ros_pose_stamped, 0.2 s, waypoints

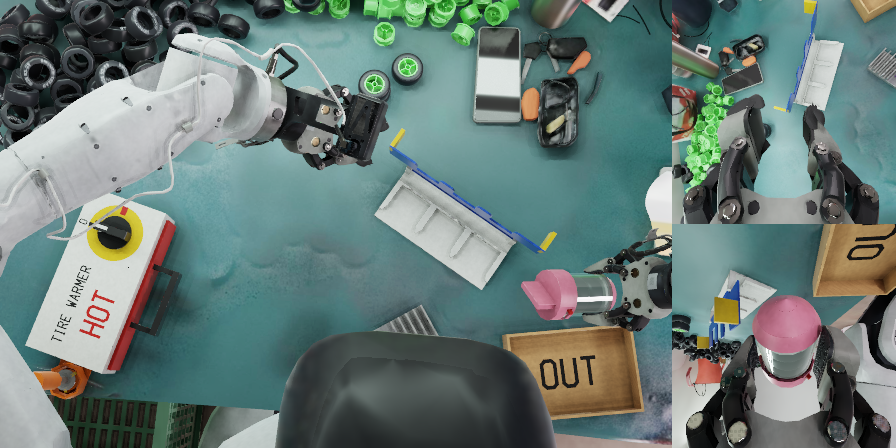R 293 -315 145, -4 52 -85, -99 -10 -2, 58. L 449 12 293, 0 -78 -63, -93 23 -28, 35. Camera 167 31 1299, 17 1 -99, 7 -100 0
right_pose: {position: {x: 0.2930, y: -0.3149, z: 0.1448}, orientation: {x: -0.716, y: 0.643, z: 0.197, w: 0.190}}
right_gripper: {position: 0.0579}
left_pose: {position: {x: 0.4495, y: 0.0116, z: 0.2929}, orientation: {x: 0.509, y: -0.746, z: 0.354, w: 0.242}}
left_gripper: {position: 0.0347}

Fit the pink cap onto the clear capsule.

right_pose: {position: {x: 0.2687, y: -0.3192, z: 0.1384}, orientation: {x: -0.725, y: 0.645, z: 0.176, w: 0.165}}
right_gripper: {position: 0.0190}
left_pose: {position: {x: 0.4475, y: 0.0386, z: 0.2906}, orientation: {x: 0.533, y: -0.732, z: 0.352, w: 0.238}}
left_gripper: {position: 0.0362}
